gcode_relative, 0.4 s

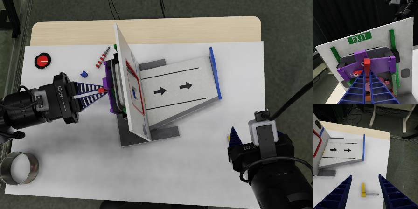R 244 -319 201, 72 19 -66, 25 -97 0, 58. L 327 18 213, 25 -97 -3, -94 -23 -26, 10. Camera 155 -203 856, 21 13 -97, 3 -99 -13

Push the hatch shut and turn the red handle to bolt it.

T1 G91 G1 X0.0 Y0.0 Z0.0 A0.0 B0.0 C0.0 S58.4
T2 G91 G1 X2.1 Y-9.2 Z3.4 A2.9 B0.9 C0.2 S0.0
